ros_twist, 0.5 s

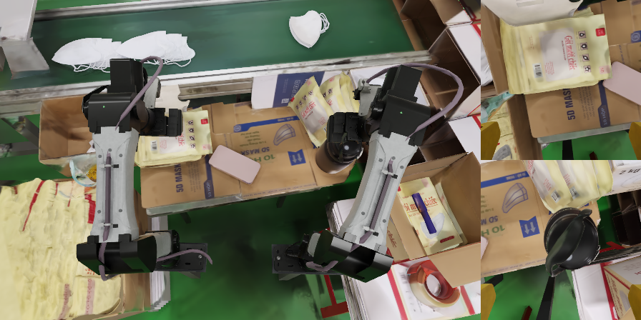R 257 -273 302, 41 -3 -91, -4 -100 1, 94. L 276 214 291, 42 1 -91, 1 -100 -1, 94. Camera -117 -5 967, 41 1 -91, 2 -100 0

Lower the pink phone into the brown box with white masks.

right_twist: {linear: {x: -0.082, y: -0.115, z: -0.022}, angular: {x: -0.14, y: 0.17, z: 0.00}}
right_gripper: {position: 0.092}
left_twist: {linear: {x: 0.007, y: -0.101, z: -0.095}, angular: {x: -0.05, y: 0.09, z: 0.50}}
left_gripper: {position: 0.094}
